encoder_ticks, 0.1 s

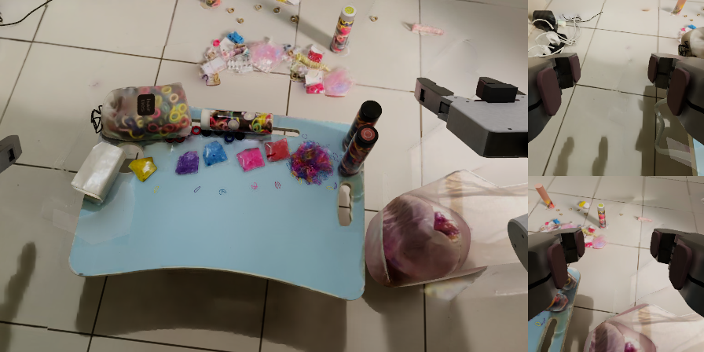R joints 110 -88 71 81 -10 -55 -157, 724 -436 206, 74 -3 -67, -3 -100 1, 101. L joints -79 -89 106 -99 21 44 -25, 657 444 112, 73 3 -69, 1 -100 -4, 102. Torso joints 30. Base. Camera 278 -33 884, 37 -6 -93, -3 -100 5
3305,1048,2851,2973,1931,1419,263,101,1149,1035,3254,927,2283,2549,1762,102,30,0,0,2048

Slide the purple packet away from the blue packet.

3305,1048,2851,2973,1931,1419,263,101,1149,1035,3255,928,2284,2547,1761,102,30,0,0,2048
